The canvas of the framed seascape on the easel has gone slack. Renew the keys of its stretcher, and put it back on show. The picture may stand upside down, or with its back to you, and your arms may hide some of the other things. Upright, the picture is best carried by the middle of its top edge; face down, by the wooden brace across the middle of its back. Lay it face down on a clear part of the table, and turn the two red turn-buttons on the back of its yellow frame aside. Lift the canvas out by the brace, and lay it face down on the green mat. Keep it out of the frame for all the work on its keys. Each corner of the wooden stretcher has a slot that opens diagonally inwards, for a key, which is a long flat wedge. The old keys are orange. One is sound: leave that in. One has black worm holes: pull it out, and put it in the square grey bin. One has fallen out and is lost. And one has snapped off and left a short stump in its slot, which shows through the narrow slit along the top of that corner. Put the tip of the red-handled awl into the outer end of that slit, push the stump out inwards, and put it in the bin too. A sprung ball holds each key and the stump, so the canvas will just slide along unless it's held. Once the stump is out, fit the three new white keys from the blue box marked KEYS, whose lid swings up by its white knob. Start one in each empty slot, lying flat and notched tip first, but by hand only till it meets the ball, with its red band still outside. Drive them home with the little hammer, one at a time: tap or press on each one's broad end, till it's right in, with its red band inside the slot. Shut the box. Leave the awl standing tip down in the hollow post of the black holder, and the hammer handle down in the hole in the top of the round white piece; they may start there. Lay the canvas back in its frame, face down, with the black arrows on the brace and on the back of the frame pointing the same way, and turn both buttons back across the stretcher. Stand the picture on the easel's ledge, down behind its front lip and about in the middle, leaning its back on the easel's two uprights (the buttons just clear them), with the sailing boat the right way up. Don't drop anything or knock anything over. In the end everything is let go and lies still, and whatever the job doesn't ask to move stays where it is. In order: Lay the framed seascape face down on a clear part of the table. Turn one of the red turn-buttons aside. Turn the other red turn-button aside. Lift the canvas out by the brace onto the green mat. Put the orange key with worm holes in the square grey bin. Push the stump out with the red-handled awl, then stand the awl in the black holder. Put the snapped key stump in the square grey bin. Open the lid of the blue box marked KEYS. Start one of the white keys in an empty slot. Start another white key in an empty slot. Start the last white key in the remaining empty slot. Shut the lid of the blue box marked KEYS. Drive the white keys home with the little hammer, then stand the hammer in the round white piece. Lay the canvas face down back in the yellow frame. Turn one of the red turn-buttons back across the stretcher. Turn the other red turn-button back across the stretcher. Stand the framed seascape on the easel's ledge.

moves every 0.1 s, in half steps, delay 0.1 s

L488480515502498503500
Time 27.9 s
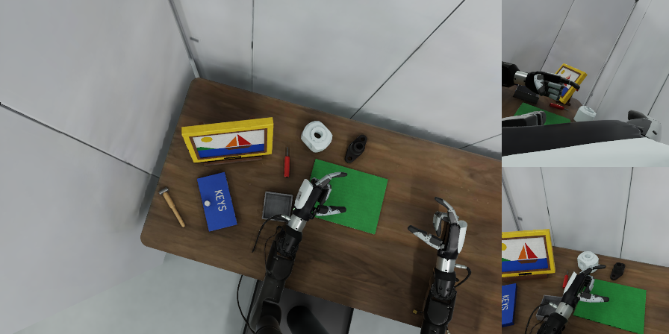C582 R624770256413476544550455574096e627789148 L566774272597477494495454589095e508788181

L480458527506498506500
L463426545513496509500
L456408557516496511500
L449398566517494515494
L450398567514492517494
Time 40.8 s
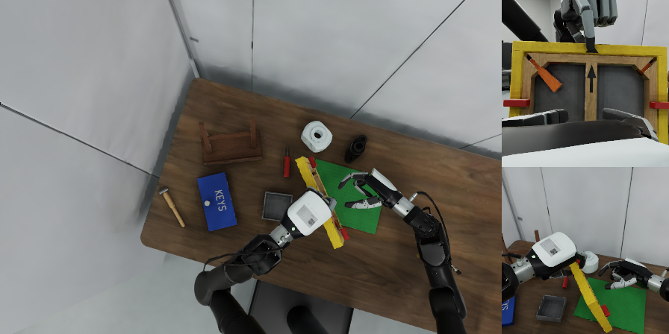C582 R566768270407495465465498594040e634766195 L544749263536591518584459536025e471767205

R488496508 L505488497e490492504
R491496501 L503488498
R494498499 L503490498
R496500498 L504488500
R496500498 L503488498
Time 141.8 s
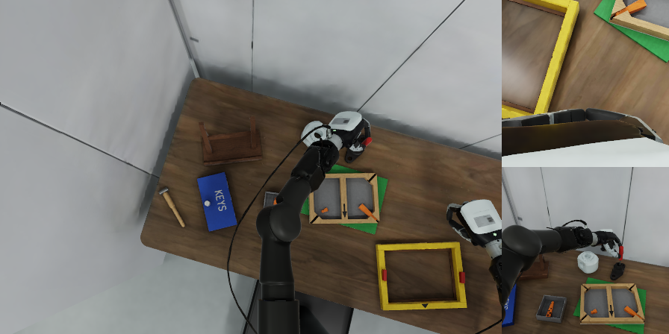C582 R645776252468594489468500595000e676754167 L585778311572555457551500586015e515718249

L501528497
L502524499
L499522498
L499520498
L499520498
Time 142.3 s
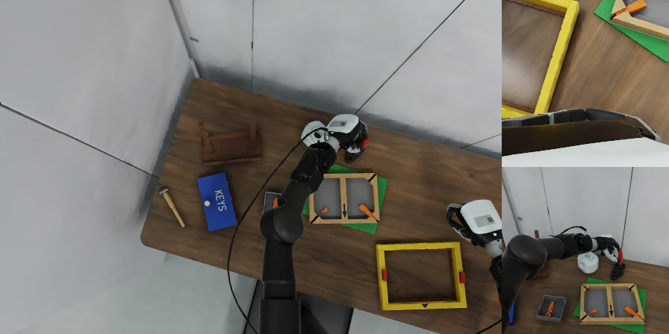C582 R645776252468594489468500595000e676754167 L585784311573554457550501586015e517724248

L499516498
L501510497501502502514
L501504497
hold
L500502500500500500494
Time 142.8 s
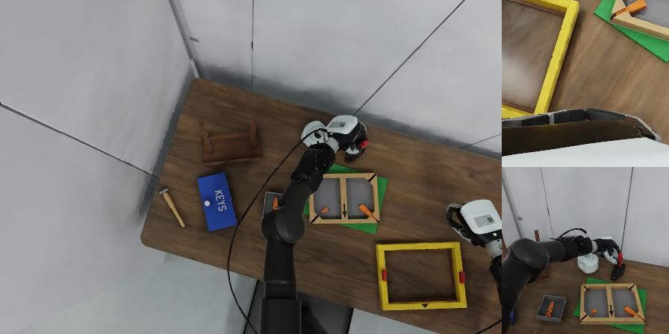C582 R645776252468594489468500595000e676754167 L585786310573554457550500586018e518726248

L500502500500500500493
hold
hold
hold
hold
L498496501501502502520
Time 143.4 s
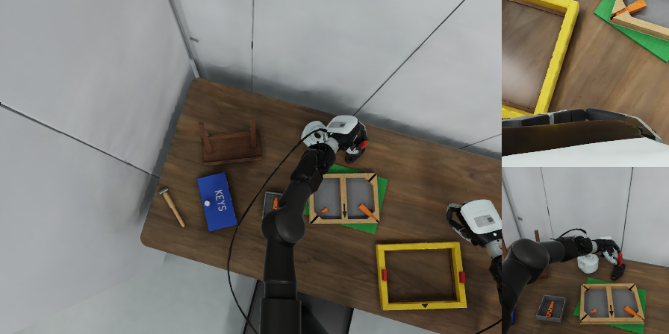C582 R645776252468594489468500595000e676754167 L585786310573554457550500586017e518726247

L495492503501502502520
L495492503500500500511
L498492504
L498494504
L496494505
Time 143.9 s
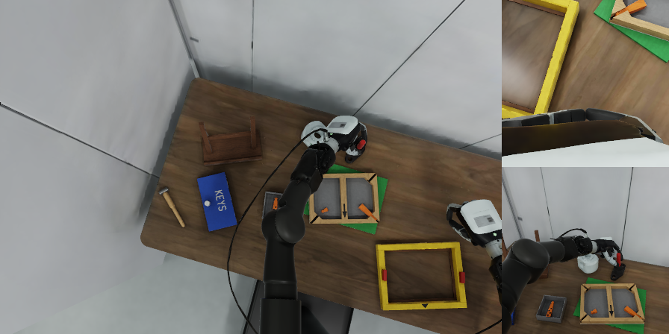C582 R645776252468594489468500595000e676754167 L585786310572554456551501586028e518726248

L498494504
L498494504
L498494504
L498494504
L496494505
L497494507
L497494507
L499494503
L499494503
L498494504
L498494504
L499494506
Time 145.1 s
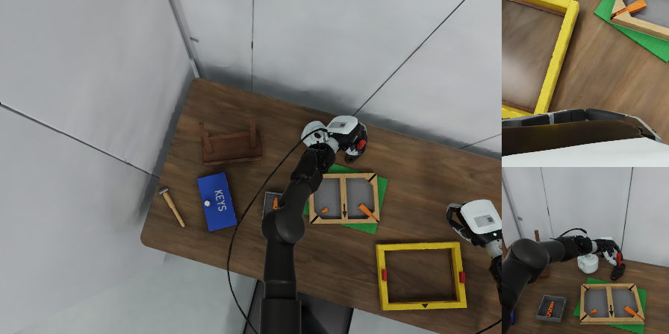C582 R645776252468594489468500595000e676754167 L585786310572554456551501586028e518726248

L497494507
L499494506
L498494504
L498494504
L485478514
L472462523
L461452528504498502500
L456450528507500503500
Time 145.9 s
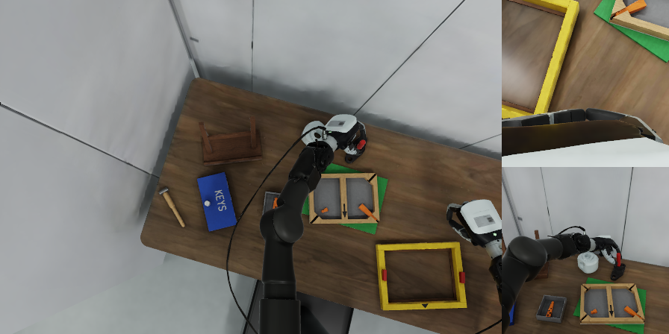C582 R645776252468594489468500595000e676754167 L582783311571554456552502585028e516724248

L454468513515506509500
L452486500524510515500
L452496488528512518500
L453498485529514519500
L459494484529516519500
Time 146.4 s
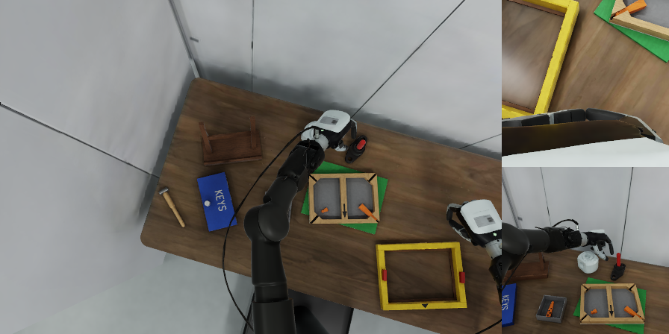C582 R645776252468594489468500595000e676754167 L573779311562568461559493581028e507716249

L466492484527518520500e458472498
L475488483526522519500e465474497
L481484481524522515500
L489484479523526514500
L492484477522528512500
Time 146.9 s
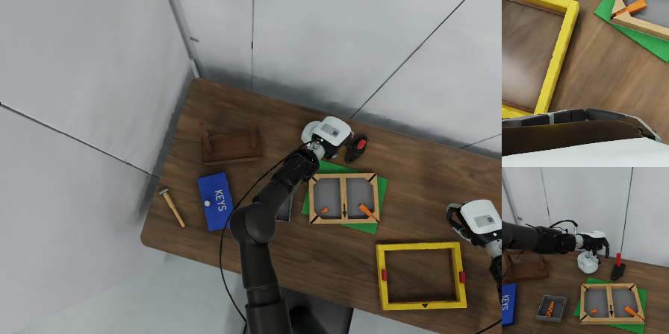C582 R645776252468594489468500595000e676754167 L567779306542585468575488565028e499709249

L497484473519530511500
L499486469519532511500
L503488467518534510500
L503490465516534506500
L502496463513534506500e483496496
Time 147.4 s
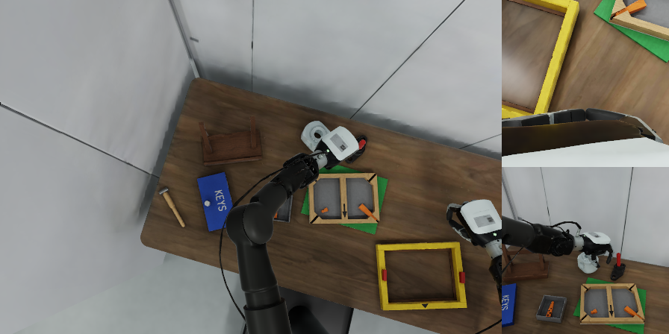C582 R645776252468594489468500595000e676754167 L567778298523593473591489539028e498704249

L501498461513534506500e483500496
L499502458512534504500
L498508452509534504500
L495512448509536504500
L493514448509536504500
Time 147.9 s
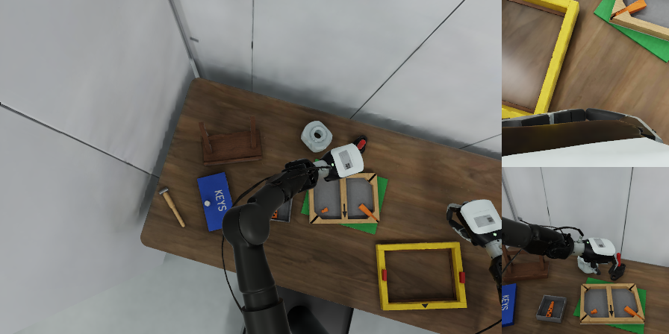C582 R645776252468594489468500595000e676754167 L568779287510597479599492508028e496704248

L489518445509536504500
L485520443509536504500
L479524442508536505500
L478524443506534506500
L484516463504520502500
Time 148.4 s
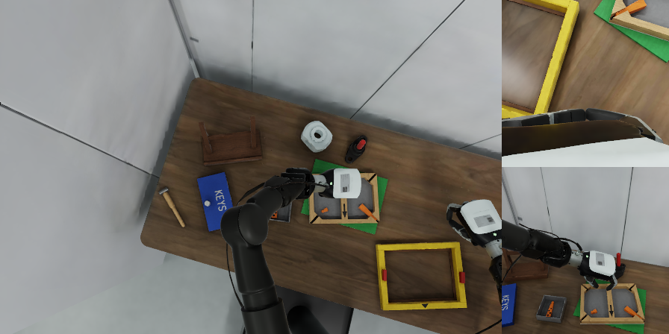C582 R645776252468594489468500595000e676754167 L565785273499599486597498474028e495704248

L485512469503516501500
L483514470504518502500e510488501
L483516470504516502500e515486502
L486512478505514504500
L496502483503512501500
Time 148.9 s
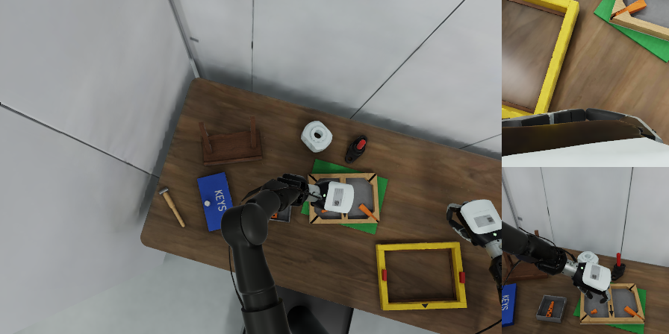C582 R645776252468594489468500595000e676754167 L559790265493599489592502460028e495703248

L500500488502510499500
L496502490503508501500
L495504489503508501500e511490502
L496504486503508501500e511490502
L497502488503508501500
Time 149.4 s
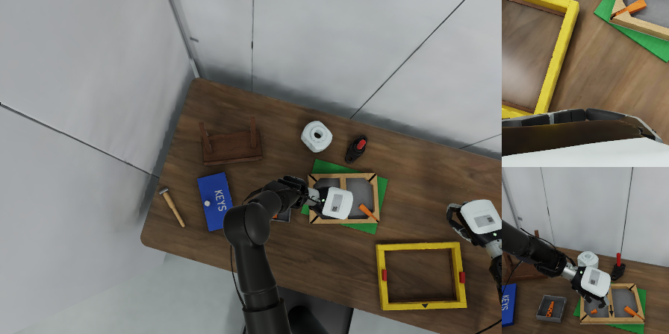C582 R645776252468594489468500595000e676754167 L558791262491599492588504454028e496702248

L498500489502508499500
L500498493
hold
L502496499
hold
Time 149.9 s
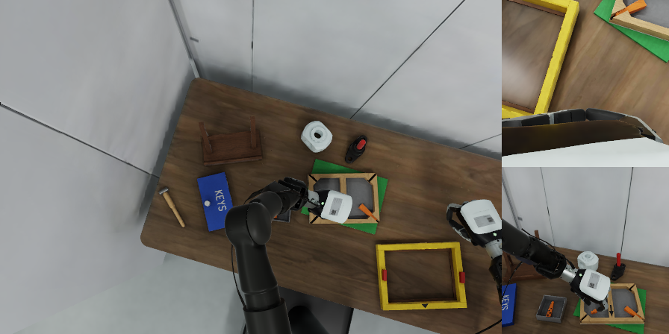C582 R645776252468594489468500595000e676754167 L558792260490599493587505450028e497702248

hold
hold
hold
L501496502
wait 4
L497516502
L493530504501502502500
L492528503
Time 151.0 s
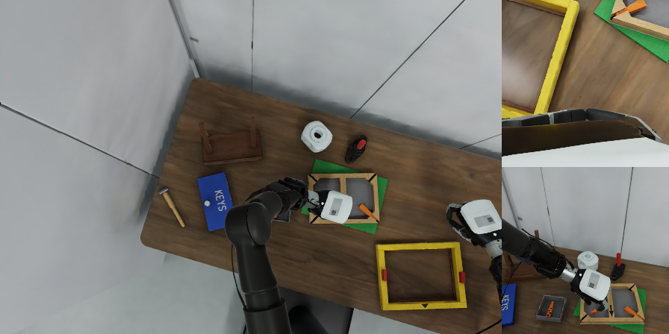C582 R645776252468594489468500595000e676754167 L558792260491599494586504449028e497702248

L493528500
L496524500500502500500
L496526500
L496518498
L498518497
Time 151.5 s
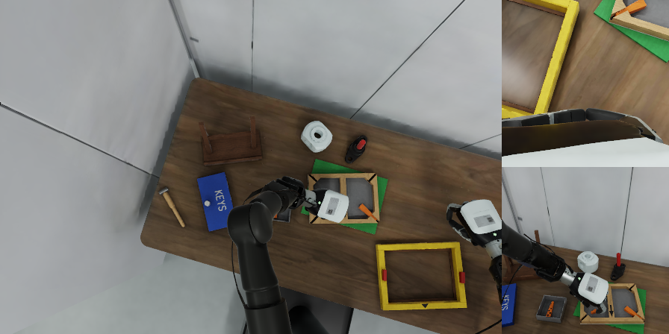C582 R645776252468594489468500595000e676754167 L556797261491599494585505448028e498706249

L496518498
L497518499
L496516498
L496512498
L496512500499500503488
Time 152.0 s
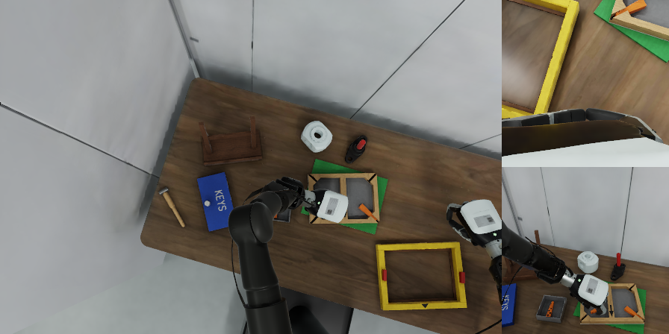C582 R645776252468594489468500595000e676754167 L557799261492599494585504448028e499708249

L497514502499500503488
L497514502498500501487
L498512497498500501492
L498510497498500501486
L498508497498500501490
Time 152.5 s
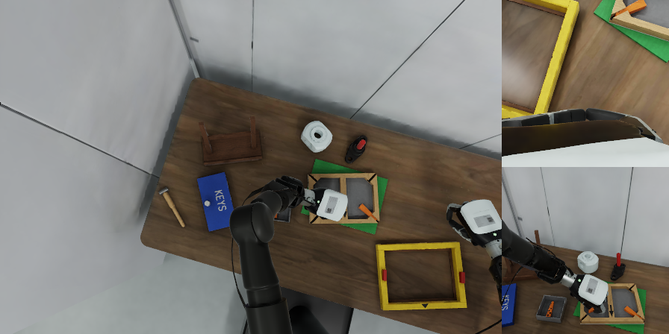C582 R645776252468594489468500595000e676754167 L557800262491600495585505448013e499709249

L498508497497500502493
L498508494497500502493
L498508494498500501493
L500508496
L498508497
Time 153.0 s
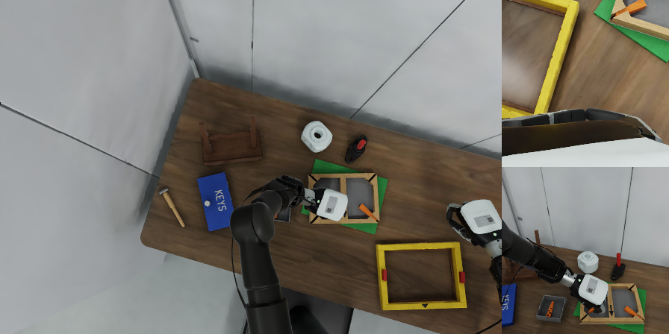C582 R645776252468594489468500595000e676754167 L557800262492599495585504448011e499709249

L497508495
L497508495
L497508495
L498508494
L498508494
L498508494
L497508495
L497508495
L497508495
L497508495
L497484495
L495460496
L487442501499488503493
L480434513503476501493
L470442512503466501493
L465452508503460501493
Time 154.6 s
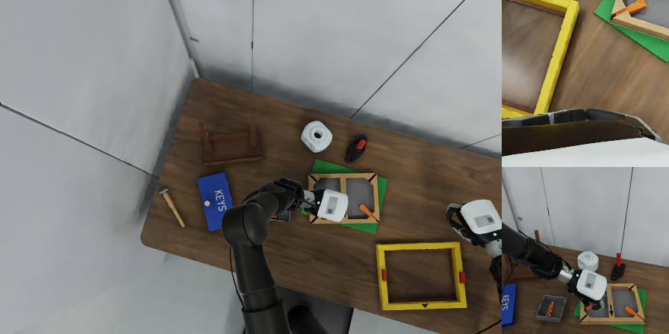C582 R645776252468594489468500595000e676754167 L555792261491599492590505456011e494701247

L460460504503458501493
L459464503502458499493
L459470503502458499493e428486470
L462474503502458499493e432494468
L461480501499456498493
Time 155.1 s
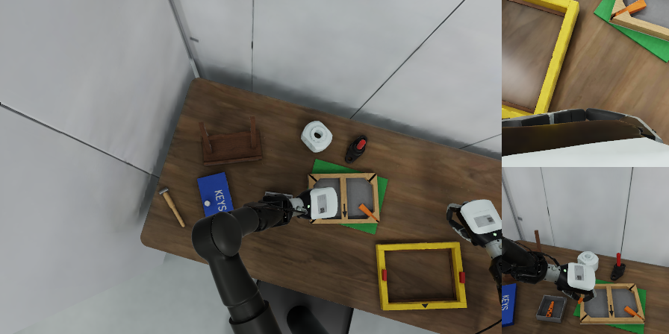C582 R645776252468594489468500595000e676754167 L546784263493599492599506490011e480694242

L458488498497456499493
L457494496499458498493
L460496497499458498493
L459502495497458499493
L462506496498458501493e372684399
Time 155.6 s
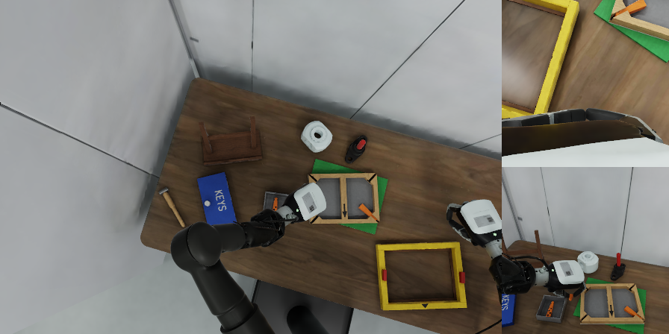C582 R645776252468594489468500595000e676754167 L538781264498600491597504525011e469697236

L457514496498452497493e382746371
L441522497497440499493
L426526502497432499493e440780346
L410528508497426499493e460764345
L398530508497424499493e477738349
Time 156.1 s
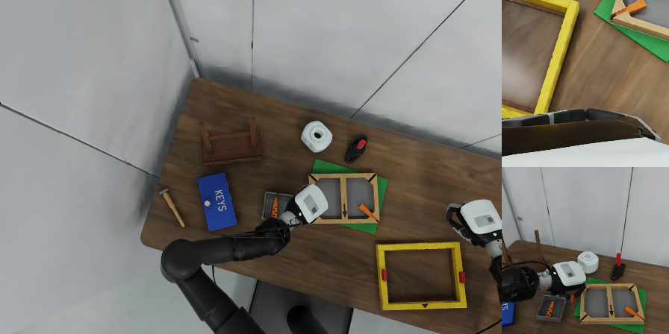C582 R645776252468594489468500595000e676754167 L539781263500600493593503537011e458722226

L394532506494428499493
L400536500492436498493
L420538490489450498493
L460536478488470496494e516580435
L488524484493484497494e522558460
